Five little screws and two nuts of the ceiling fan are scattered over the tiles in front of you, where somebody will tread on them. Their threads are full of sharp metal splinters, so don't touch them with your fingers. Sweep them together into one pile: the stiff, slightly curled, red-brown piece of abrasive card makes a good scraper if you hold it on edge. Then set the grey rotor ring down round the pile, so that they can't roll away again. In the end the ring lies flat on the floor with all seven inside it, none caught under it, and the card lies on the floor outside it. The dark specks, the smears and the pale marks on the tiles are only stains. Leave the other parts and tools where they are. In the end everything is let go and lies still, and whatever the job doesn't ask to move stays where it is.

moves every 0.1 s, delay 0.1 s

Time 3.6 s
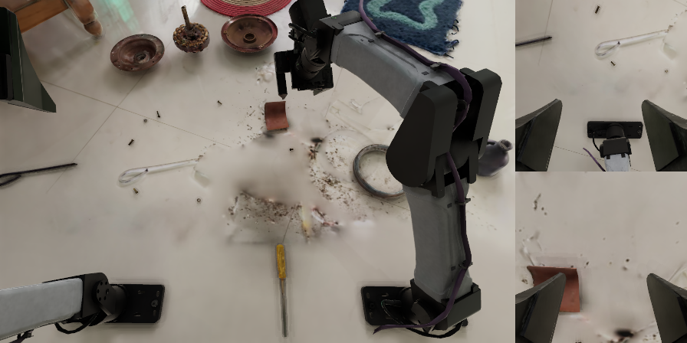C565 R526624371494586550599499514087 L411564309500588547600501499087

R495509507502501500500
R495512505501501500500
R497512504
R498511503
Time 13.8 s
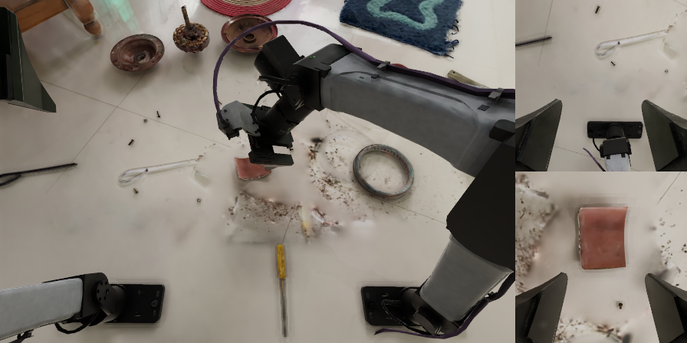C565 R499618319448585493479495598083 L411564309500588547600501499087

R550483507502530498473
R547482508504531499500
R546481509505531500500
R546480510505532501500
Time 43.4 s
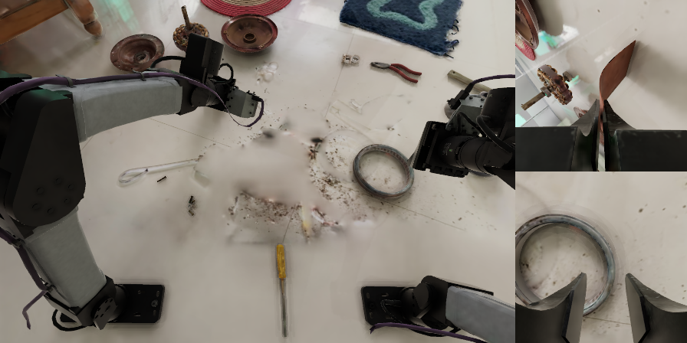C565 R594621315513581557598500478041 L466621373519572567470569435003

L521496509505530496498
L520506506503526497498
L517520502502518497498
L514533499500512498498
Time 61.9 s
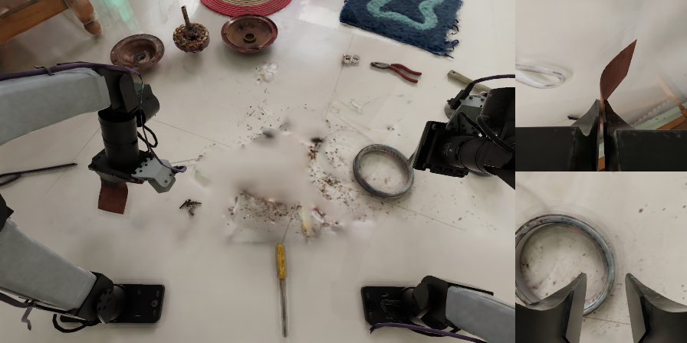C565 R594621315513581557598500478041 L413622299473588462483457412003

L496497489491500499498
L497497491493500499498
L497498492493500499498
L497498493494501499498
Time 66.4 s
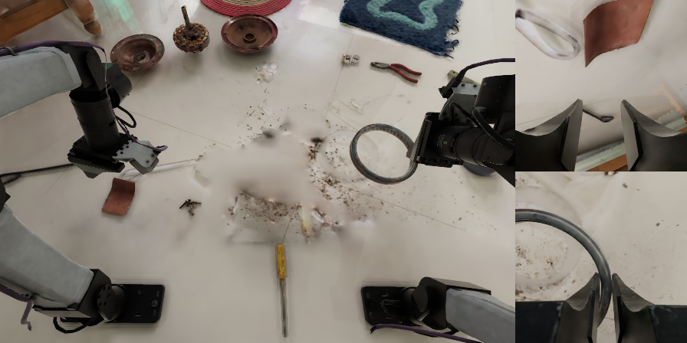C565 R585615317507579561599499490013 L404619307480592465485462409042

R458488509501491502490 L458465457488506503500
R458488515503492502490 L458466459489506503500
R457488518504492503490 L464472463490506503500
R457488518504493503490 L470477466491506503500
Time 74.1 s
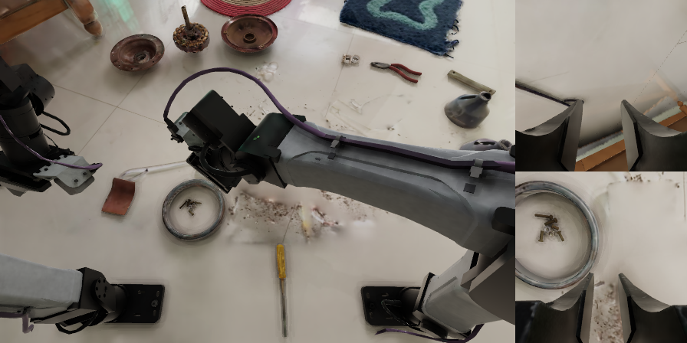C565 R475618304449581529552502585026 L381609292476588459483455413042

R501501501
R501502502
R501502501
R501502501
R502502501
R502502501
R502502501
R502502501
R502502501
R501501501
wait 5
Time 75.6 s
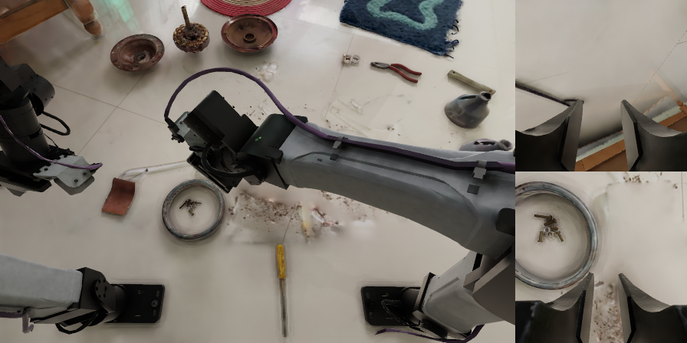C565 R475618304449581529552502585026 L381609292476588459483455413042

hold
hold
hold
hold
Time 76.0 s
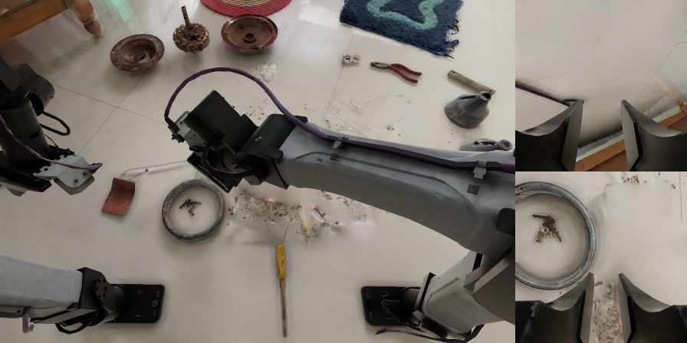C565 R475618304449581530552501585026 L381609292476588459483455413042

hold
hold
hold
hold
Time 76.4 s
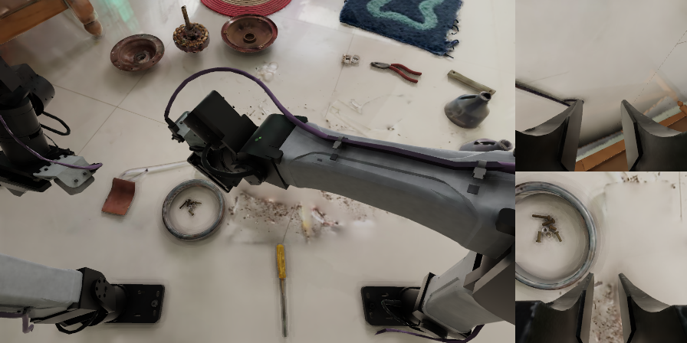C565 R475618304449581530552501585026 L381609292476588459483455413042

done
